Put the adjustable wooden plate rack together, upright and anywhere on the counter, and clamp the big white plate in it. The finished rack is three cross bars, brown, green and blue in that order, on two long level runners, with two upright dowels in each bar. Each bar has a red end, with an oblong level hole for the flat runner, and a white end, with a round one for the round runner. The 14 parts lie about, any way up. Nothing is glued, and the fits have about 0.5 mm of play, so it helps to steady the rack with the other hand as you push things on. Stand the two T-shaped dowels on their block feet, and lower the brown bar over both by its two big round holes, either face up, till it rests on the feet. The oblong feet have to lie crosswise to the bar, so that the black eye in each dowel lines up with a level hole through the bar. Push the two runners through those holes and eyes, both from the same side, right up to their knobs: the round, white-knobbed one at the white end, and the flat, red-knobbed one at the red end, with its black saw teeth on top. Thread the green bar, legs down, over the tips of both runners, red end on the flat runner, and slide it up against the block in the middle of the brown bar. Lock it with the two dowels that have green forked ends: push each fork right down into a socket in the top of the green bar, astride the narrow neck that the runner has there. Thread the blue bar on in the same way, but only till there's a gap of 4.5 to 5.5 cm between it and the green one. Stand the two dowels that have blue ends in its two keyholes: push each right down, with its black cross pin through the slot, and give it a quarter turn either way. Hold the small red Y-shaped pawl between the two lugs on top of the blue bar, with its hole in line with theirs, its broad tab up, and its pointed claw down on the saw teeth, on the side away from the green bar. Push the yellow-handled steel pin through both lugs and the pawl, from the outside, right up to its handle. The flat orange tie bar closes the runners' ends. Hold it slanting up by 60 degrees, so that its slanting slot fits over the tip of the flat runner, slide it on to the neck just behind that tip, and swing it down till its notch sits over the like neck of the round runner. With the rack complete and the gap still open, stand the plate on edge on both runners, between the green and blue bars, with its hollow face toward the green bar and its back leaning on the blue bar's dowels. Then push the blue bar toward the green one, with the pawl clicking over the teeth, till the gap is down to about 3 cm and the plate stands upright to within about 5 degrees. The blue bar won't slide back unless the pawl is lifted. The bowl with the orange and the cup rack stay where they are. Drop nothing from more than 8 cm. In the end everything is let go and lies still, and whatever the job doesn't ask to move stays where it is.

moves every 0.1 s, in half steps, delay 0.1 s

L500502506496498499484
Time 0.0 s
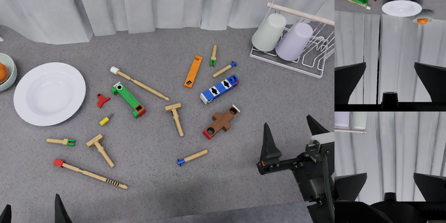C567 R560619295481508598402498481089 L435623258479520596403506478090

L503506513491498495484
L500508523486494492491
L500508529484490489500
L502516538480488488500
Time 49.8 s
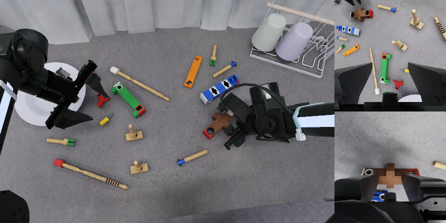C567 R548679312475593526424498435042 L456641312552585502438540433065

R493524510
R495518509
R498514508
R498514506
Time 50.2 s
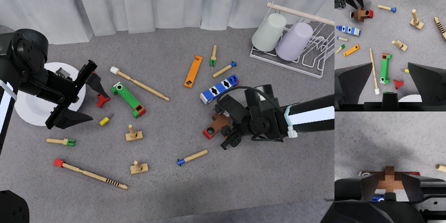C567 R546683313475593526424498435042 L456641312552585502438540433065

R496516507
R498514506
R498512506
R498512506
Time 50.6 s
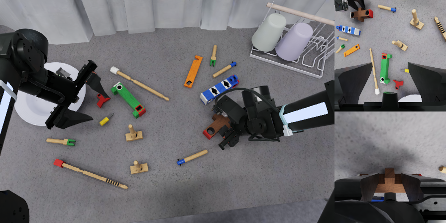C567 R546686314475593526424498435042 L456641312552585502438540433065

R501508504
R502504501
hold
hold
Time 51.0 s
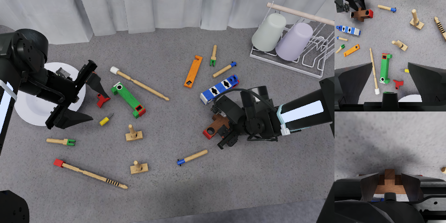C567 R545687315475593526424498434042 L456641312552585502438540433065

R504502499501502498460
R504502499501502498460
R502502499501502498473
R502500501501500498483
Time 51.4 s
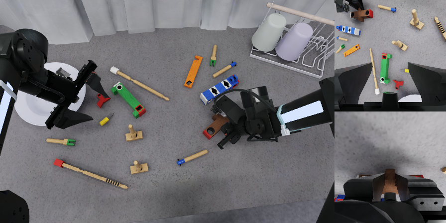C567 R545687315475593527424498435018 L456641312552585502438540433065

R502500501501500498483
R500500500499500498483
R500500500
hold
hold
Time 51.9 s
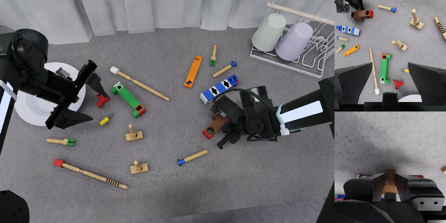C567 R545687315476593527424499435018 L456641312552585502438540433065

hold
R502486501 L473504499
R500472500 L449510496
R487448503499494502490 L431514493
R473430509501488504490 L430512491
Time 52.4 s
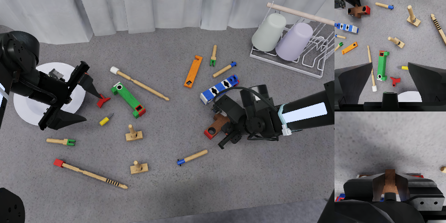C567 R546683314478594526424500435018 L448643312552585503439540432066

R478450506501490504490 L460506493
R466456501499484504490 L487500496
R455452498497478503490
R447444504501476504490 L504500501
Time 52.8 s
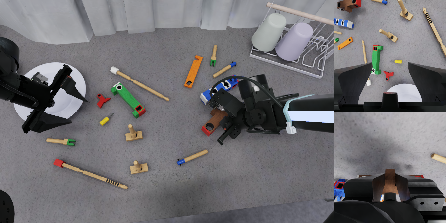C567 R540673315476594523431500428018 L443643311552585503438540432066

R441448502501474504490
R437452497499472504490
R435452496499470504490
R433456494499470504490
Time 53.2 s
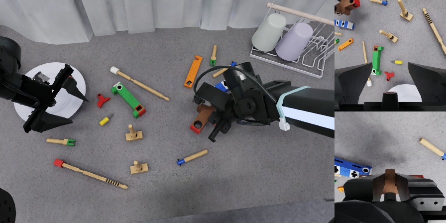C567 R529665316472594519443500418018 L443643311552585502438540433066

R428460490499468504490
R432464490498470506490
R431470485498468506490
R431476481497466503490
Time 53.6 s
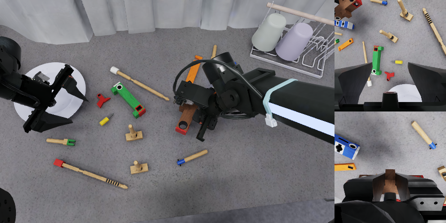C567 R517659315469594514460500409018 L443643311552585502438540433066

R434478482497470503490
R434482477496470505490
R431484473496468505490
R435486474496470505490
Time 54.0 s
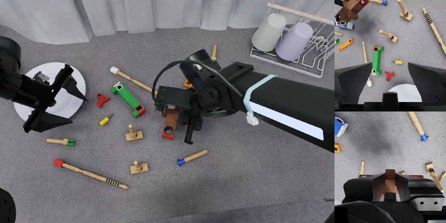C567 R504656311467594507478500402018 L443643311552585502438540433066

R436492470498470506490
R432498467499468504490
R437498466496470505490
R444500470496474505490
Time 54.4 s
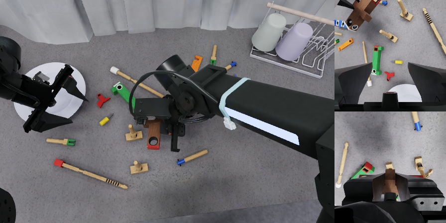C567 R493656305466594501497500400018 L443643311552585502438540433066

R456504473496478505490
R459506474498480506490
R465504478498482506490
R471500486498488506490
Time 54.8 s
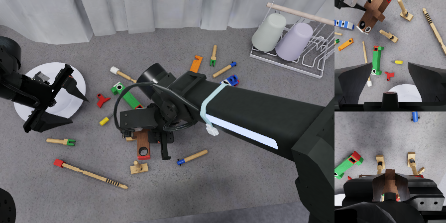C567 R486658300467594496509499400018 L443643311552585502438540433066

R474500489496490505490
R478500490496492505490
R481500486496492505490
R481500486496492505490
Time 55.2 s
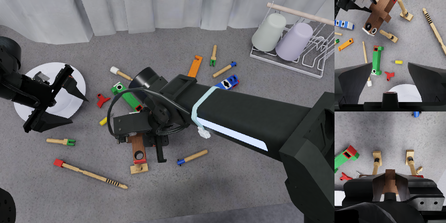C567 R484659299467594495513499401018 L443643311552585502438540433066

R478502488496492507490
R478502488496492507490
R482500491498494508490
R487496496498496506490
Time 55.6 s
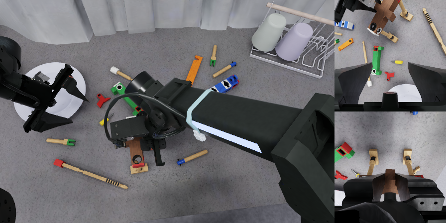C567 R482660297467594493517499401018 L443643311552585502438540433066

R490494499498496506490
R492494498496498505490
R492496498496498505490
R492496498496498505490
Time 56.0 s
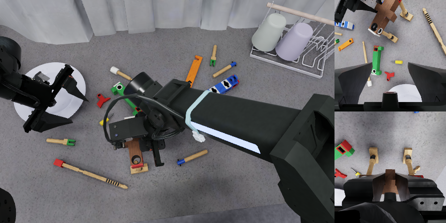C567 R481660297466594493518499402018 L443643311552585502438540433066

R494496498
R496498499
hold
hold
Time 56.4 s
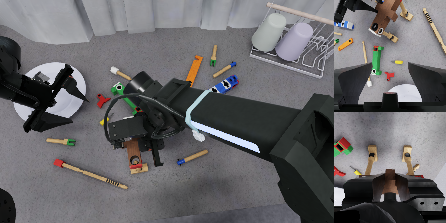C567 R480659297465593492518498402018 L443643311552585502438540433066

hold
R499504502
R499508502
R499520502
R500528500
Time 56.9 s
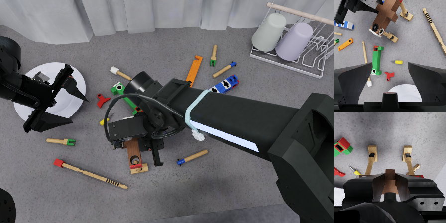C567 R480661297464593492519499402018 L443643311552585502438540433066

R501540498
R500542500
R500530500
R500524500
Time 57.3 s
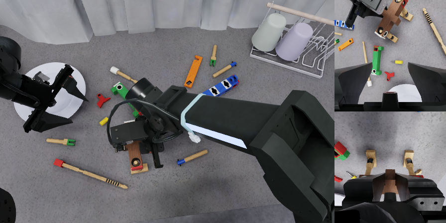C567 R480668297465593492519498402018 L443643311552585502438540433066

R499524502
R500526500
R501522498
R501514498
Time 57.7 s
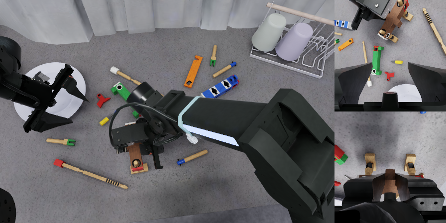C567 R480672297465593492519498402018 L443643311552585502438540433066

R501514498
R501516498
R501520498
R502516499
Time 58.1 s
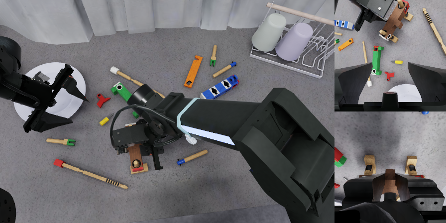C567 R480674297464593492519499402018 L443643311552585502438540433066

R502508499
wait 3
R501504498
R500506500
R500510500
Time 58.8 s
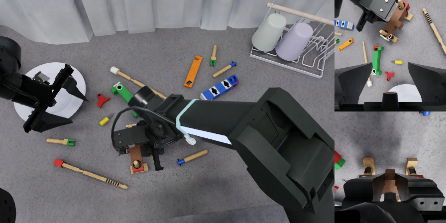C567 R480676297464593492519499402018 L443643311552585502438540433066

R501514498
R501514498
R500514500
R500514500
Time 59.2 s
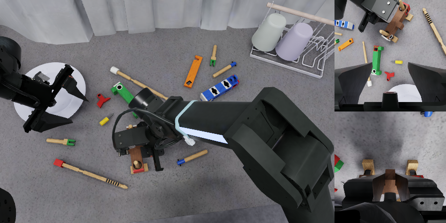C567 R480678297464593492519499402018 L443643311552585502438540433066

R500516500
R500514500
R500514500
R500514500
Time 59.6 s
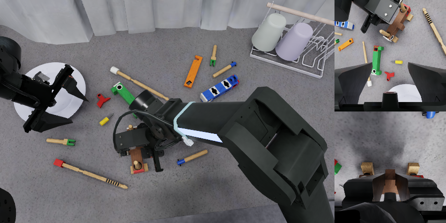C567 R480681297465593492519498402018 L443643311552585502438540433066

R500514500
R500514500
R500514500
R502512501
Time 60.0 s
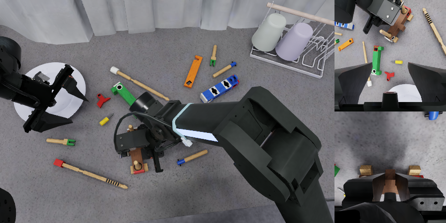C567 R480683297465593492519498402018 L443643311552585502438540433066

R502510501
R500506500
R500504500
R502504501
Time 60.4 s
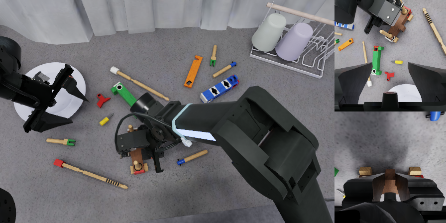C567 R480684297464593492519498402018 L443643311552585502438540433066

R502504501
R502504501
R502504501
R502504501
R502504501
R502504501500500500517
R502504501500500500517
R502504501501500498514
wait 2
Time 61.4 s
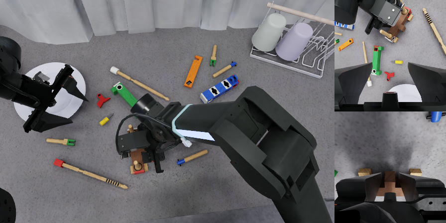C567 R480685297464593492519498402033 L443643311552585502438540433066

hold
hold
hold
hold
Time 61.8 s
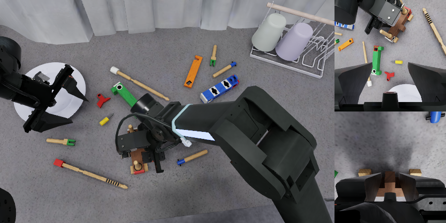C567 R480685297465593492519498402033 L443643311552585502438540433066

R504486501
R508472502
R520456503
R530452504499500502500
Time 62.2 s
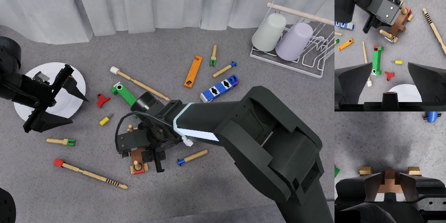C567 R482680297465593492519499402033 L443643311552585502438540433066

R551460504497496503500
R564470501495492505500
R575488498494490507500
R574502494495488509500
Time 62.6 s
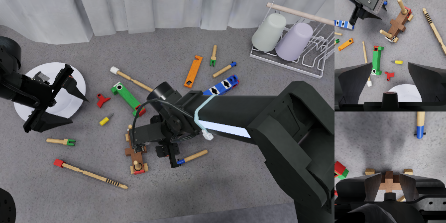C567 R493675298463592489521497402033 L443643311552585502438540433066

R566506493497488510500
R563506497497488512500
R565506497497488512500
R568508496497488512500
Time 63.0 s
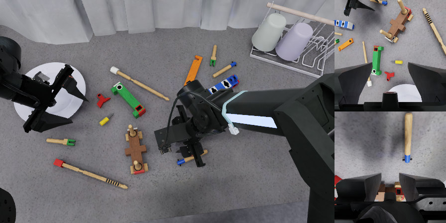C567 R507677298460590484527495404033 L443643311552585502438540433066

R539502494500490508500
R533500495500492508500
R535500493497492510500
R541504495498494508500
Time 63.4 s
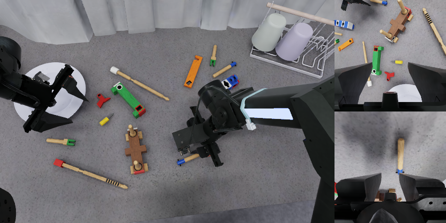C567 R516678297457589482532496405033 L443643311552585502438540433066

R533502493498494508500
R522502489496494507500
R519500493496494505500
R517502490496496505500
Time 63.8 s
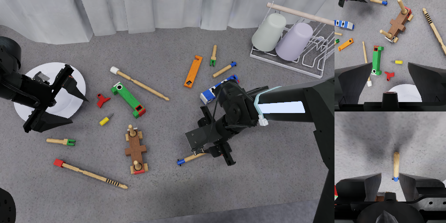C567 R522679298456588481535497406033 L443643311552585502438540433066

R515502490495498505500
R515502490495498505500
R513500489495498503500
R513500491497498503500
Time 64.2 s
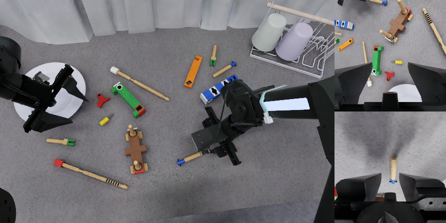C567 R525679297455587480536497407033 L443643311552585502438540433066

R509500490
R505500491
R500500492
R498498491
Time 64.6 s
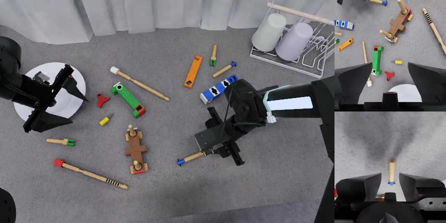C567 R526679297455587480537498407033 L443643311552585502438540433066

R498498493
R498498491
R500498494
R501500496
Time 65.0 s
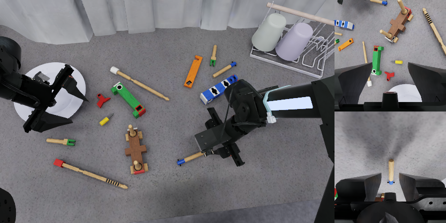C567 R526679296454586479537497407033 L443643311552585502438540433066

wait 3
R498502499
R496506499
R494510498498500499500
R492512498
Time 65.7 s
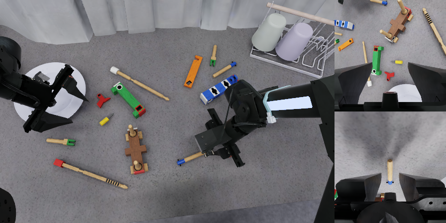C567 R526680296454586478537496407033 L443643311552585502438540433066

R490512499
R489512501
R490514499
R490514499500500500500
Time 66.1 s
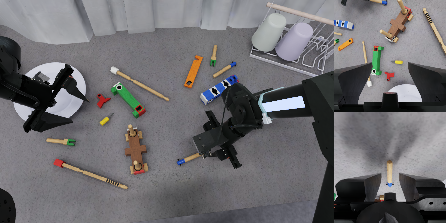C567 R524682295454586477537495407033 L443643311552585502438540433066

R490512499
R490512499
R489512501
R490512499
